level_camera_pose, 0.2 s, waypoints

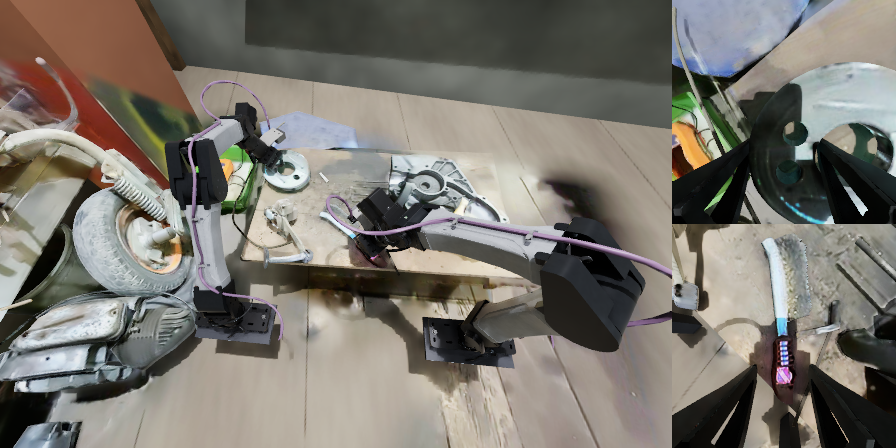R 55 636 302, -29 90 32, 76 1 65, 52. L -270 678 659, 23 91 34, 78 3 -62, 64. Camera 720, -5 87 48, 100 5 0
R514659325471590532576501565052 L433670415523591534578503438064

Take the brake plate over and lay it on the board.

R514662325474591531577500564052 L436677412528591531577498436023
